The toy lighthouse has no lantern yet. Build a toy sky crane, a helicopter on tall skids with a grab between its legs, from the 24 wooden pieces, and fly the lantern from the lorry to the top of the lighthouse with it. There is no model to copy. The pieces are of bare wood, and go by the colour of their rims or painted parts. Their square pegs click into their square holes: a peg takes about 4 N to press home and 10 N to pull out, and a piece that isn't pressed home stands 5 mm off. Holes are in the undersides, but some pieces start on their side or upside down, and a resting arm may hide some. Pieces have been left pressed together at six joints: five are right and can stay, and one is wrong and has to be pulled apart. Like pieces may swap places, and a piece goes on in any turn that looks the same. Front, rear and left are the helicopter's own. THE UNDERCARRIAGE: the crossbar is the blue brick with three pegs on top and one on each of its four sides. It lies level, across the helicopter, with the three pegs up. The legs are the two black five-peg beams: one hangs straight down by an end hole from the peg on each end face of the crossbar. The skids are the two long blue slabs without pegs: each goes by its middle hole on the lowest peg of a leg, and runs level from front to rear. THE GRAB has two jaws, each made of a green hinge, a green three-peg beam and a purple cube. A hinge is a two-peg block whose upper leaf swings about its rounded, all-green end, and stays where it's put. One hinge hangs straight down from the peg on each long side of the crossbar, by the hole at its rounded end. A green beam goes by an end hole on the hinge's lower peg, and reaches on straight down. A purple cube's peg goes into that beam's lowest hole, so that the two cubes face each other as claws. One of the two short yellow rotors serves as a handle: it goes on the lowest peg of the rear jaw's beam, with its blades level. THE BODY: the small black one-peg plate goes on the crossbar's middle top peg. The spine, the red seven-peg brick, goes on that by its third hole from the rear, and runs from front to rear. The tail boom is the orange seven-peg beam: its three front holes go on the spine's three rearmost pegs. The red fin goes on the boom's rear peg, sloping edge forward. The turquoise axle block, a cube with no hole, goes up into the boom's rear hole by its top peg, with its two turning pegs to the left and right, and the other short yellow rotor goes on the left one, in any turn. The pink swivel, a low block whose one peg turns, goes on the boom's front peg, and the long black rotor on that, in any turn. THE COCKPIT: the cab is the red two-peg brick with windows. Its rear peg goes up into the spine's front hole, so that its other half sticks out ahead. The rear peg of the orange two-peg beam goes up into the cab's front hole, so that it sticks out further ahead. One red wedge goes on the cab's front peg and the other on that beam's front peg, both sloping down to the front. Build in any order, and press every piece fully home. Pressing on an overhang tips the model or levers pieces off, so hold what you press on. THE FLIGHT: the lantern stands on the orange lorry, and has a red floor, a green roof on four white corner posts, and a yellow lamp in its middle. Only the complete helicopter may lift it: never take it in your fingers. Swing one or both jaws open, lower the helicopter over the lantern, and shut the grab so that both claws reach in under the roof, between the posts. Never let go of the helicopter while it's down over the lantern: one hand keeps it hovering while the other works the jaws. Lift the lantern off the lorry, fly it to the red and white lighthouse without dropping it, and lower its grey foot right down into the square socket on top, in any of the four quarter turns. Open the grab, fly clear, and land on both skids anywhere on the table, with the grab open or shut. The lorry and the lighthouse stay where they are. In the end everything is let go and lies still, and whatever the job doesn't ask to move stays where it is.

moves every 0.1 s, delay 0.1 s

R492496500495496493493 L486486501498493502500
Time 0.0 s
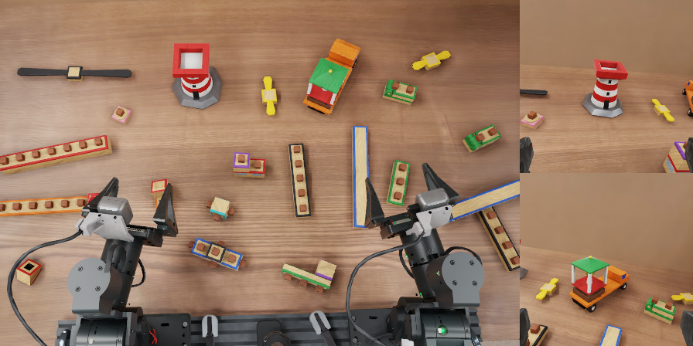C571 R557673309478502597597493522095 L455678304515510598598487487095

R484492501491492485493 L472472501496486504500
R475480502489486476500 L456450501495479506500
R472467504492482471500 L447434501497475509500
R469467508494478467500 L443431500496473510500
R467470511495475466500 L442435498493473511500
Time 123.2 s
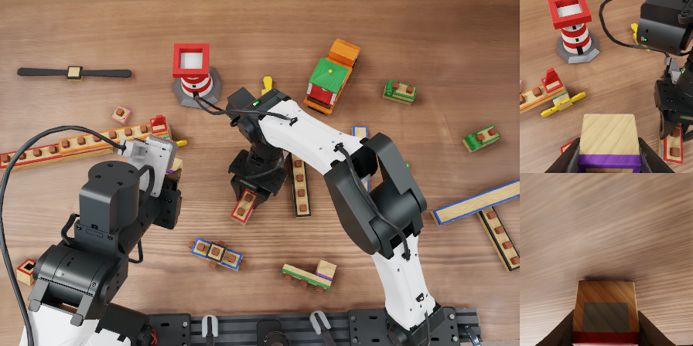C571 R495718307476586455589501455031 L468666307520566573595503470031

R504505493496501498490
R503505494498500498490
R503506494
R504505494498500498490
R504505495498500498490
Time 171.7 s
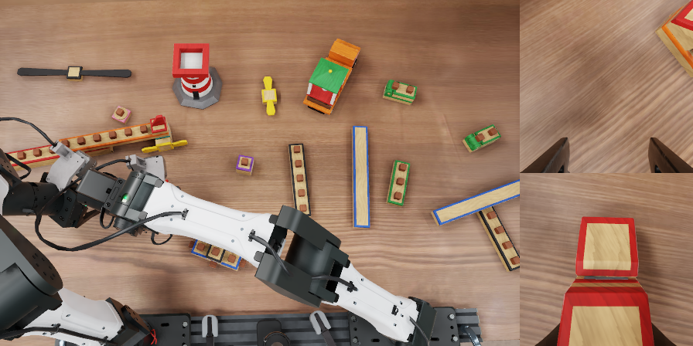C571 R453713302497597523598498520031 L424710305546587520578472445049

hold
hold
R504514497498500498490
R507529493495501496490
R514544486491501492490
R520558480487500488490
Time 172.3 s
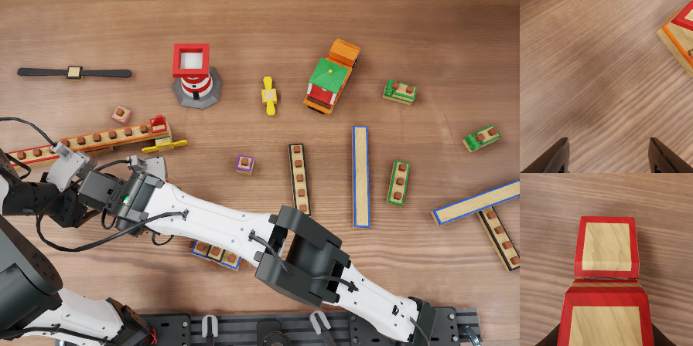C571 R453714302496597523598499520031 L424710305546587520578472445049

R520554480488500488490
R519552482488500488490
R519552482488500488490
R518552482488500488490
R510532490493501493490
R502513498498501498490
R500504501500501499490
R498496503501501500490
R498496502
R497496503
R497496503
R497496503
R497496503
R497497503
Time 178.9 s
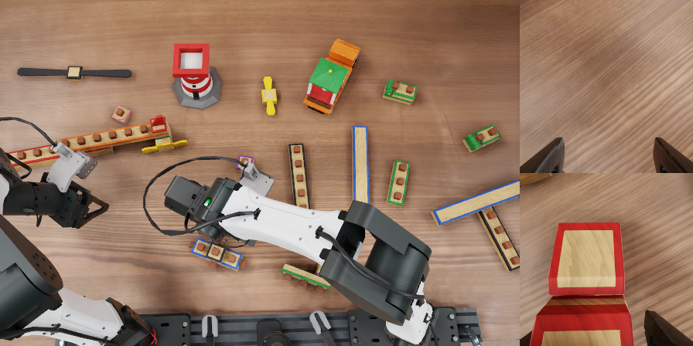C571 R495717300516597520588495453049 L424710305545587519580471447058

R481452494502498505500 L475497512476469510500
R490448501501500505512 L472495513475463512500
R499447508499501503512 L471494512475459514500
R510453517492501503506 L470492513476456516500
R519460524487501504500 L470491513478455518500
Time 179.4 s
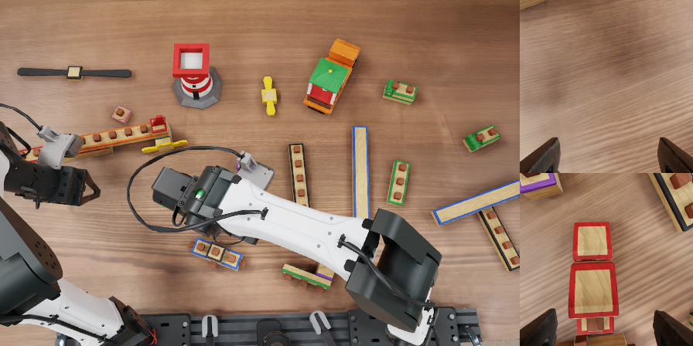C571 R495700299518597518588492453060 L417709311530595507595471488061

R523474523477500510500 L469490514481453520500
R520485518470498515500 L469488513484452521500
R511493513466496523500 L469486514487452522500
R501499510465495528500 L469484514489452523500
R481516502468494529500 L470482515493451525500
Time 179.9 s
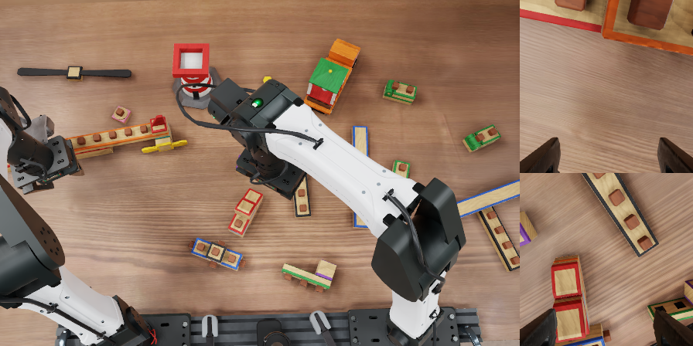C571 R510691311508599487585487448060 L409706319508600495590495543061

R465527496472494529500 L470481516496451526500
R453532488477494525500 L471478516499451527500
R448533485481495522500 L471477516502452527500
R462522487486497515500 L472477516505452528500
R474511487490498510500 L473476516507453528500
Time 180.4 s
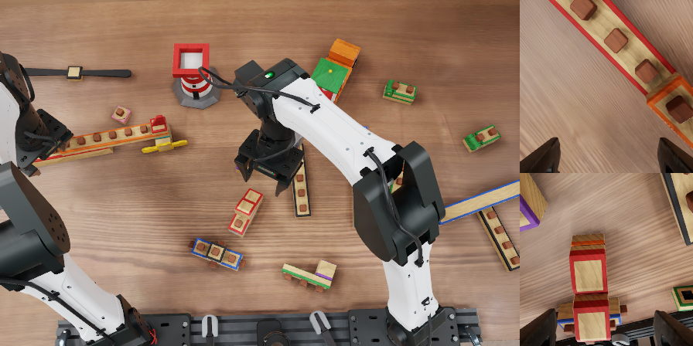C571 R501702311484590459588495454060 L401700327485598489552517583061

R484504491494498507500 L474487517510454528500
R488503494496498505500 L475498518513456528500
R490504494496498504500 L477515515514460526500
R491504494496498503500 L479525514514464525500
R493504495496499502500 L485519503508474517500
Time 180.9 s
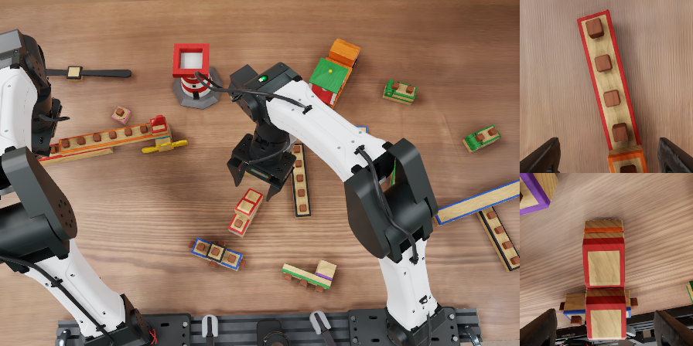C571 R498703309479587455589498454060 L393701336463592490500511599061

R495504497 L490511494502483511500
R496501500 L491501494500490508500
R498499501 L492498496500494507500
R498498502 L493498497499497505500
R499498503 L494499497499498505500
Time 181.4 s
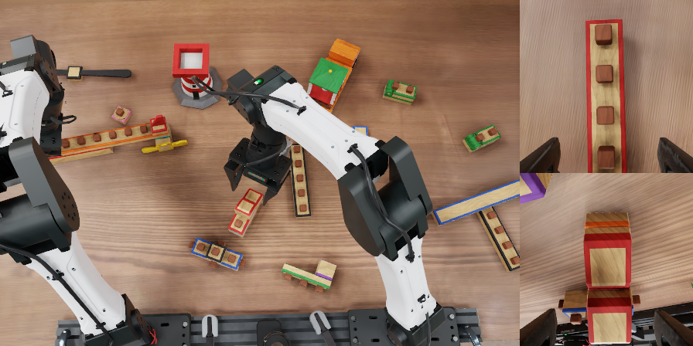C571 R496704307478585452589497455060 L391705336457589487482506598061

R499499502 L495500498499499503500
L497501498
L499501499
hold
hold
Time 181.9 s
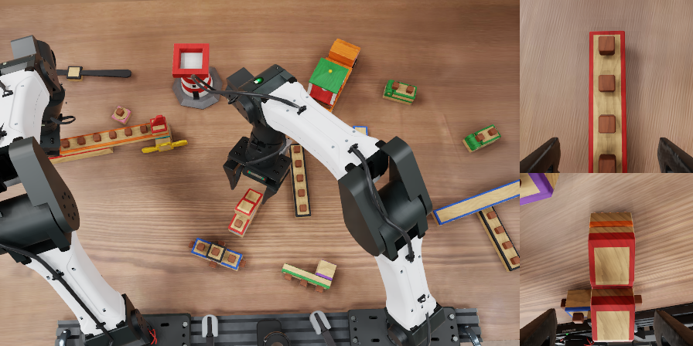C571 R496704308478585452589498455060 L390704335454588485481506598061

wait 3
R499509493501497500500 L493510497501499500500
R498518486501495500500 L487519495
R500523481499495499500 L486523493
R503523479498497497500 L484522491
R503519484 L485519492
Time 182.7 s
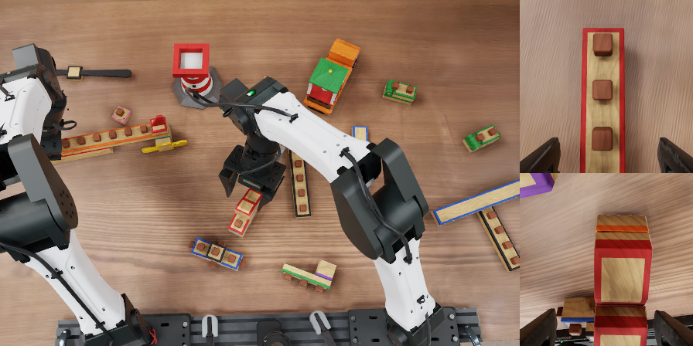C571 R493709305478586453591500459060 L388710335453588487480504598061

R504517485 L488516494
R504513487498501498500 L490513495
R505511489498501498500 L491511496
R505508490498501498500 L493507496
R505506491498501498500 L494505497
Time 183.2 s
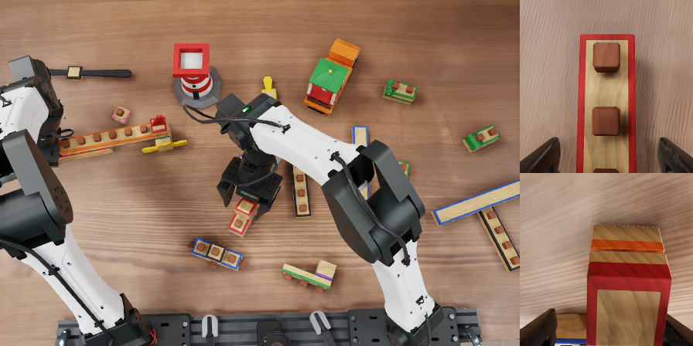C571 R492715302479586453592501461060 L384716334453587486479504598061

R505504492498501498500 L495502498
R506503493498501498500 L496502498
R506503493498501498500 L496501498
R506503493498501498500 L496500498
R506503493498501498500 L496501498
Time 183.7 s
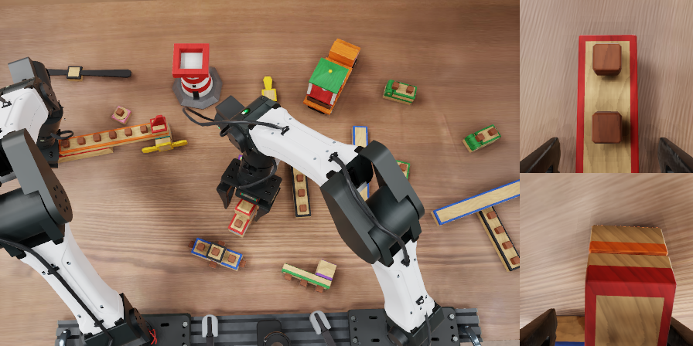C571 R492716301480586453592500461060 L384717334454587486480505598061

R504500495 L496500498
R502498498499501499460 L497500498501500499460
R500497499500501500460 L499501500501500499460
R500497500501501500460 L501500500500500499461
R500498500500500500469 L501500500500500499470
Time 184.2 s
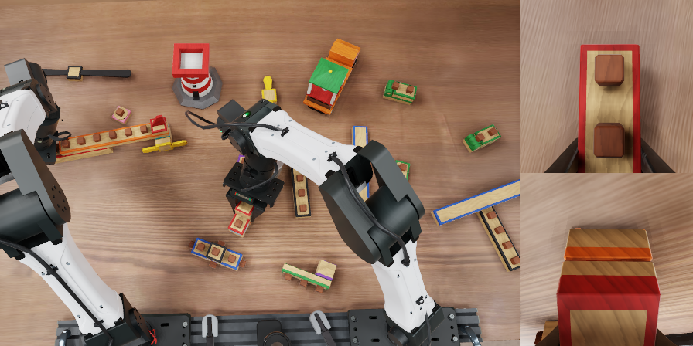C571 R494717300481585452591498460031 L382717333453587486480505598031

R501497500500500500469 L501500500500500499470
R500498500501500501469 L501499500500500499470
R500498501
R500498500
R500498501
R499498501
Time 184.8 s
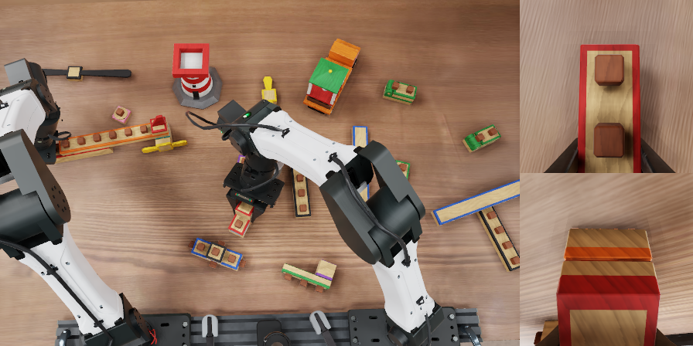C571 R494717300480585452591498459031 L382717333453587486480505598031

R499498501
R499498501
R499498501
R500498501
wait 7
R501491502 L502490502500501500490
R503483503501502500490 L503481502500502500490
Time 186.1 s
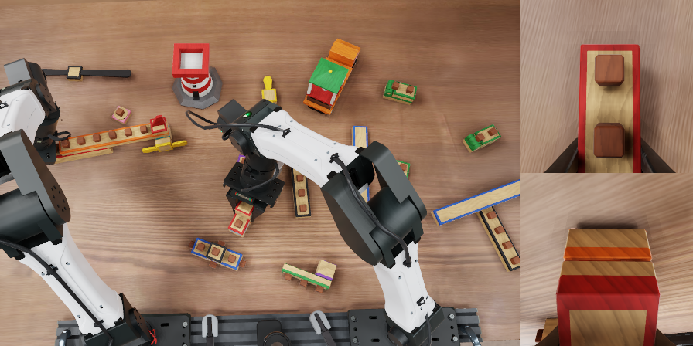C571 R494716300480586452591499459031 L383717333454588486480506598031

R504472511506505500490 L510472508502508499490
R505464519511508500490 L515463516504515498490
R512460532519515499490 L528456524507526495490
R518461542525522499490 L537451531510535493490
R524462546528528499490 L548453531511543493490
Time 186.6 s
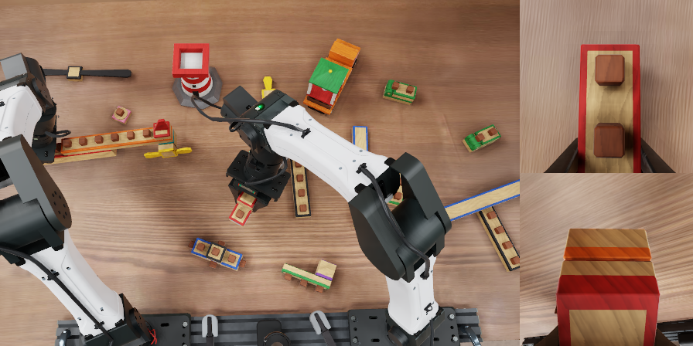C571 R495704305474590466588508453031 L388711334460591490494508600031

R530465544526531498490 L554461526510547493490
R526470544522532498490 L556467519508549495490
R521474545520531499490 L557468517508549496490
R502486549515526500490 L557467514510549499490
R486495551511522500490 L558465513512550500490
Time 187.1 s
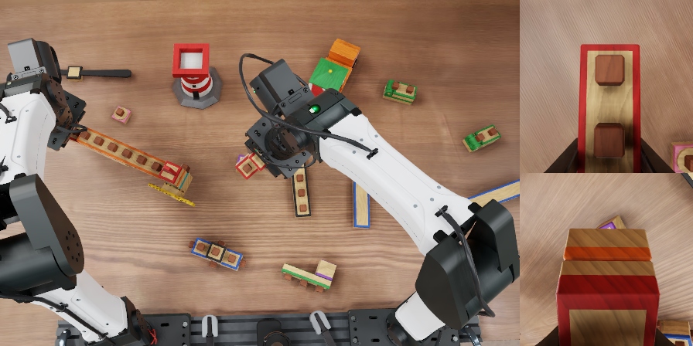C571 R501687324463592511566535433031 L408698343473594522549494587031

R475498548507517500490 L559464508513550502490
R470499545506514500490 L559464506514549503490
R475495525504510499490 L559464502516549505490
R482490512503507499490 L558464500517548506490
R490492508502505499490 L559465494518547508490
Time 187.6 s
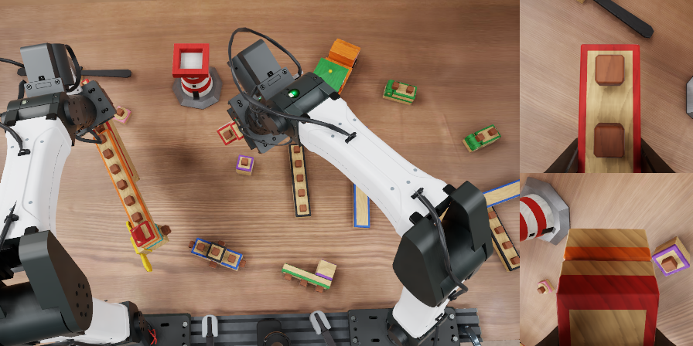C571 R493683336464590526552542426031 L429685345494588548589484542031

R495498508501504499490 L559465491520547509490
R498503508500503498490 L561467481521546511490
R498503508500502498490 L562470473522545513490
R497503508501502498490 L563474463523543515490
R497502508 L561478459524542515490
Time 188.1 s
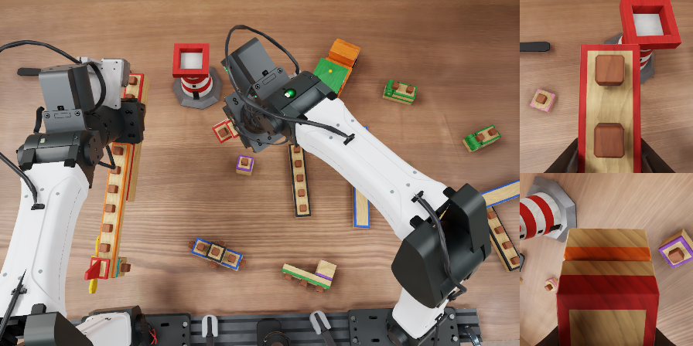C571 R492681337464589527550543425031 L452674338517575564598492483031

R498504507 L554485457525540516490
R498505504 L549490458525539516490
R498504502 L539499467525538517490
L531506477526537518490
L521512488524533518490
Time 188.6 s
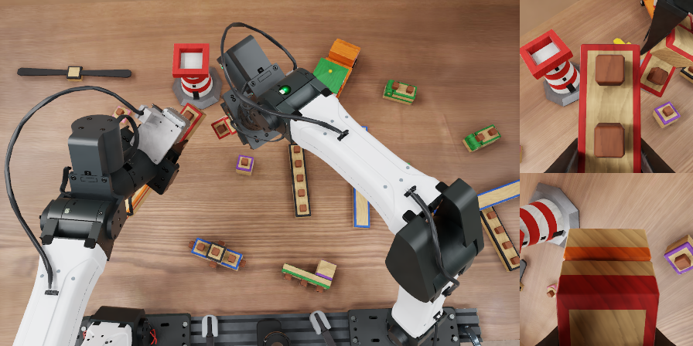C571 R491682338466590529550543425031 L470671321539560570577521439031

L515515492522530517490
L510507495517521512490
L507503496511513508490
L504500498507506504490
L502500500505503502490
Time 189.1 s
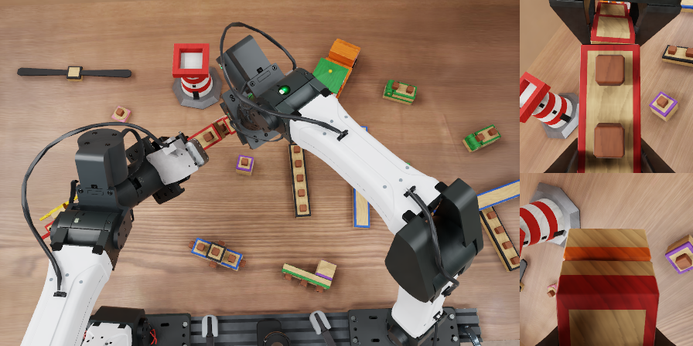C571 R491682338466590529550543425031 L474676318551554567552543426031

L501500500504502501490
L501500500504501501490
hold
hold
L500497499
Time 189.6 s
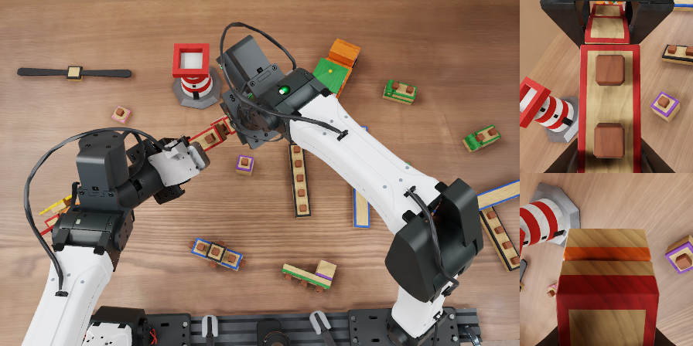C571 R491682338466590529550543425031 L475677318552553568550546426031

L500497500
hold
hold
hold
hold
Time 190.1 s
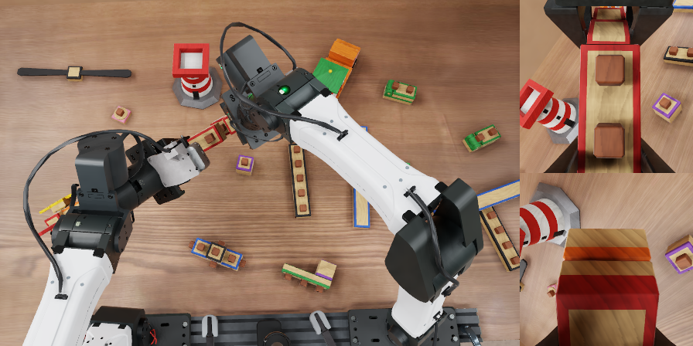C571 R491682338466590529550543425031 L475676318552551569550547427031

R498498494498500499490
R496495489497500497490
R493495489497500498490
R492497493
R497500497
R500501497
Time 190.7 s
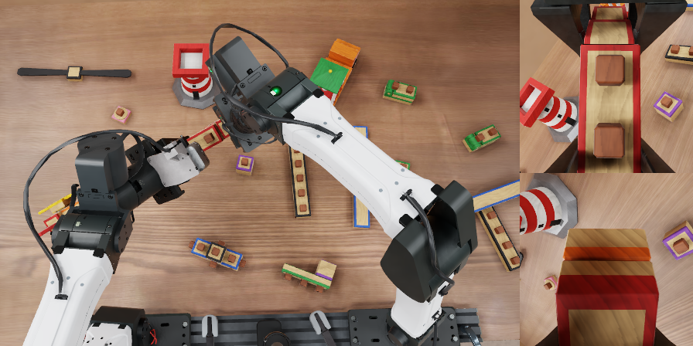C571 R488680336467590527551541424031 L474676319551552569550547428031

R501501497
R500500497
R500499496
R500498495
R500499496
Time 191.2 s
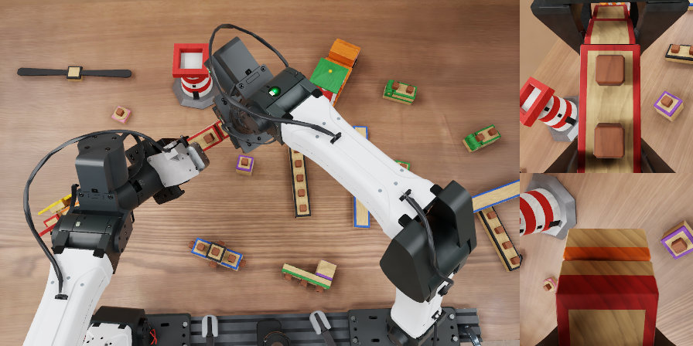C571 R489680335468591527551540424031 L474676319551552569550547428031

R500499497
R500499497
R499499497
R499499497
R499499497
R499499497
R499499498
R499499498
R499499498
R499499498
R499499498
R499499498
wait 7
R500498500501500500490
R500497500502499501490
R500497500
R500498500
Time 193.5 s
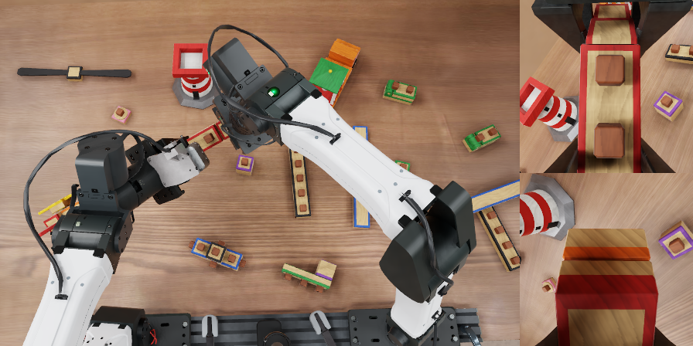C571 R489680335469591527551540424031 L474676319551552569550547428031

R500498500
R500498500
R500498500
hold
hold
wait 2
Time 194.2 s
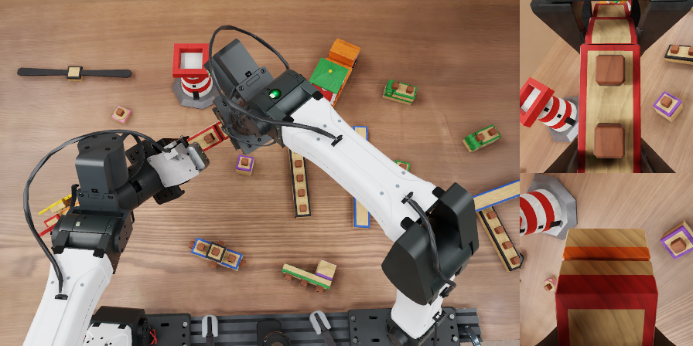C571 R489680335468591528551541424031 L474676318551552569550547428031

hold
R500499501
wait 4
R501499502500501500490
R502499503
R502499503
R502499503
R502499503
R502499503
R502499503
R502499503
R502499503
R502499503
R501499503
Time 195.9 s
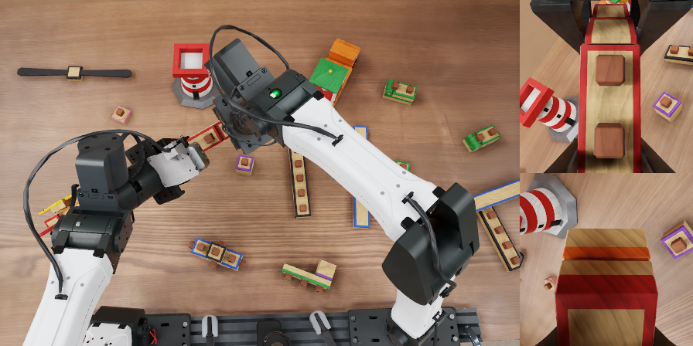C571 R489680335467590527551541424031 L474676318551552569550547427031

R501499502
R500499502
hold
hold
hold
hold
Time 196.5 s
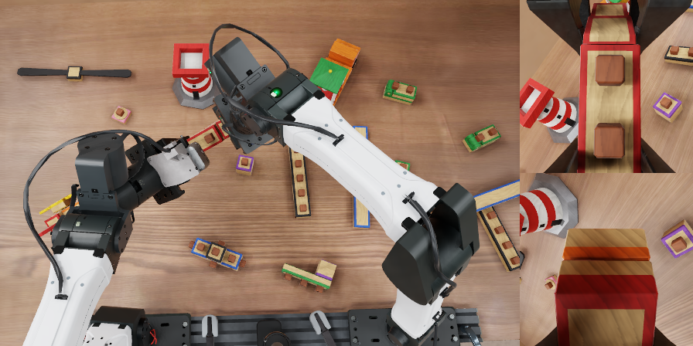C571 R489679335467590528551541424031 L474676319551551569550547428031

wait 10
R494491494500499502490 L498506500498499501490
R489479487501497505490 L495511500498497502490
R481468481500494510490 L491521500495495505490
R474458474500491515490 L486531499492493507490
R474460475500491515490 L487531498491493506490
R477463476500492514490 L489530498491494505490
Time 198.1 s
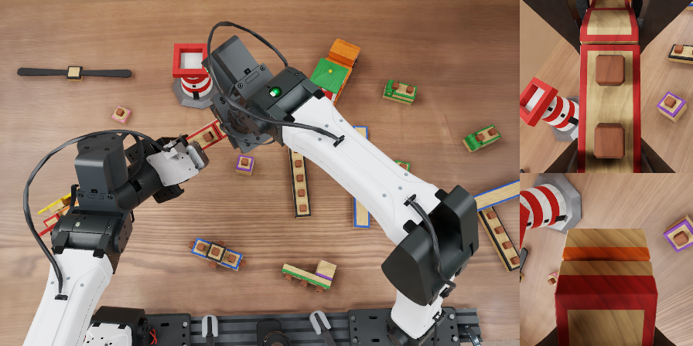C571 R488677334467590528551542425031 L474676319550551570551548429031

R477463476500492515490 L489530497492494505490
R477463476500492515490 L489530497492494505490
R488478485500496508490 L495519497495497503490
R498492495500500502490 L501508497498501500490
R504501500500501499490 L503502497500502499490
R510508504500503497490 L506496497501503498490
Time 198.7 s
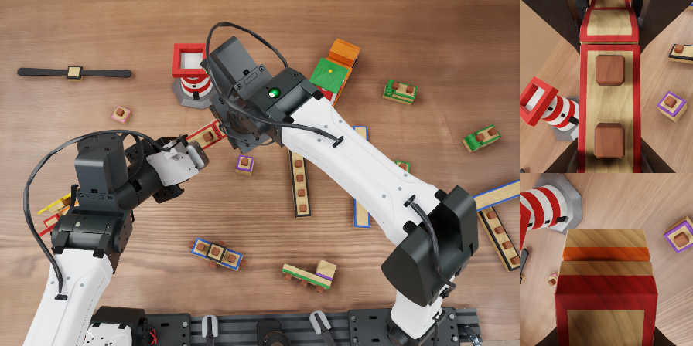C571 R488677334467590528551542425031 L474676319550551570551548429031

R510508504500503497490 L506496497501503498490
R509508503500503497490 L504496497501503498490
R509508503500502497490 L504497498501503498490
R509508503500502497490 L504496498501503498490
R509508503500502497490 L505496497501503498490
R509508503500502497490 L505497497501503498490
R508508502500502497490 L505497497501503498490
R507508501500502497490 L504497497501503498490
R507508501500502497490 L504497497501503498490
R507508501500502497490 L505497497501503499490
R506508502499502497490 L504497498
R505508502499502497490 L503498498
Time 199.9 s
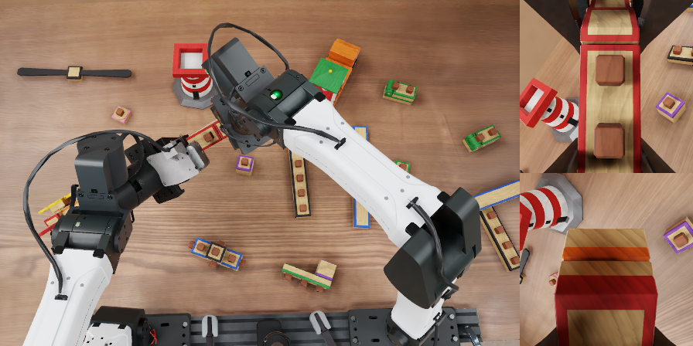C571 R488677334467590529551543425031 L474676319551551570550548428031

R505508502499502497490 L502498499
R505508502499502497519 L502498498
R505508502499502497519 L502498498
R505508502499501497516 L502498499
R501507499 L495504504499496502490
R500506499 L494507505498495502490
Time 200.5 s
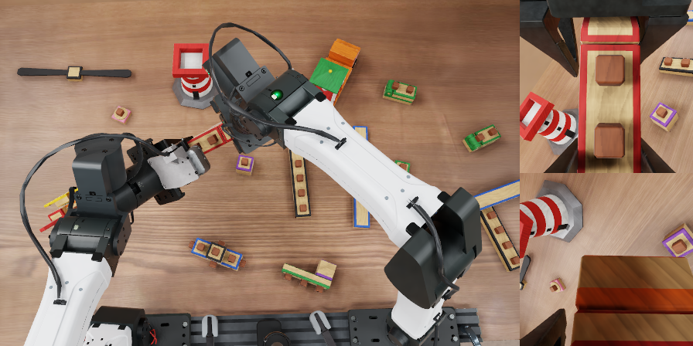C571 R489677335469590531550543425048 L476673317556548568548548427031

R500506499 L494506505498495502490
R500495495498498501500 L493508505498495503490
R499482490499497502500 L493509505498495503490
R502470488500497503500 L494508504498496502490
R503458490502498505500 L495507503498496502490
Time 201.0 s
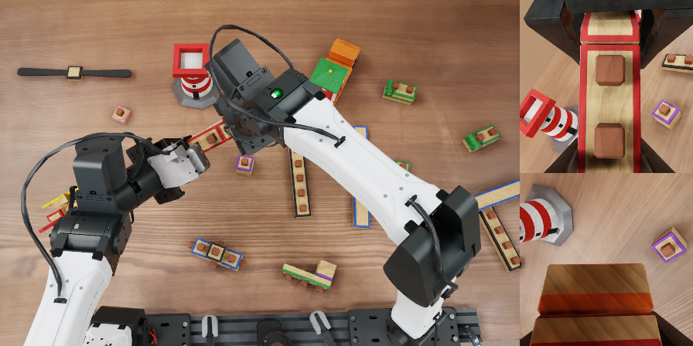C571 R491679334473592528551539423048 L476674318554548569548549427031

R502447490504498507500 L484507510495490501490
R503441489505498508500 L472508518492483500490
R504436487506498508500 L460507525489475498490
R505436486506498508500 L450502531488469496490
R504448487505497508500 L439498535488463496490
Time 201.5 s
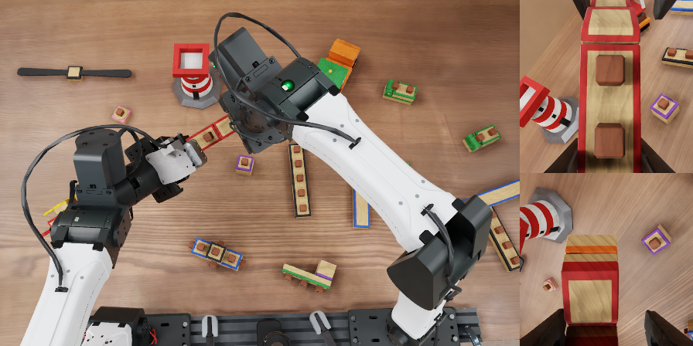C571 R495670331474593526551536422049 L472677320551553568554542427031

R498459493506497508500 L436499534487462495490
R496469495505497507500 L439500528488464494490
R496474495504497506500 L439500525488464493490
R496474495504497506500 L438501521489464493490
R496474495504497506500 L437501518490464493490
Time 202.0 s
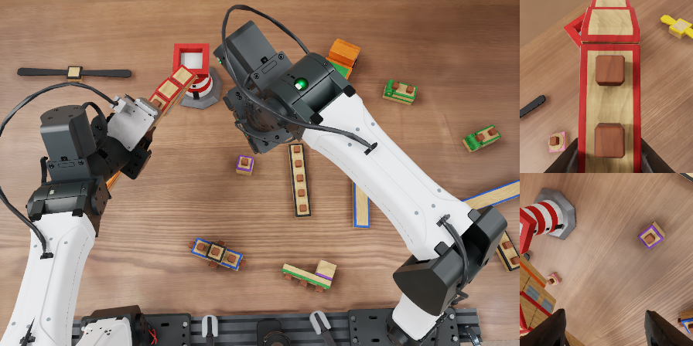C571 R496664329473592527551538422049 L452678332524562575583527451031

R497477496503498506500 L436506515491464493490
R497483496502498505500 L436510512491464493490
R498492497 L436516508492464493490
R499499498 L435518506493464493490
R499502500 L435518503494464494490
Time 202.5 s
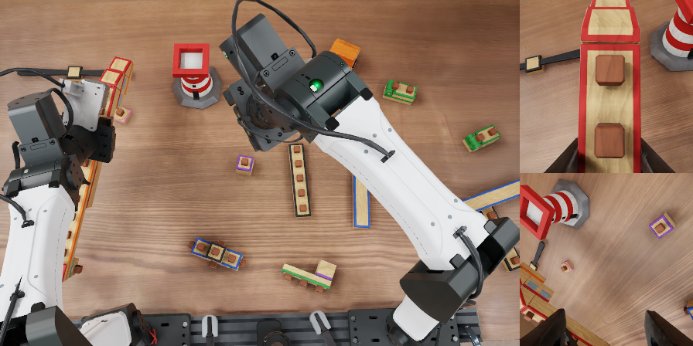C571 R496657328467590530550543425049 L431684337501571571598514485031

R500502500 L434517501495464494490
R500502501 L435517498495464495490
R500502501 L435518495496464495490
R500502501 L436519491496465496490
R500502500 L438520488497466496490
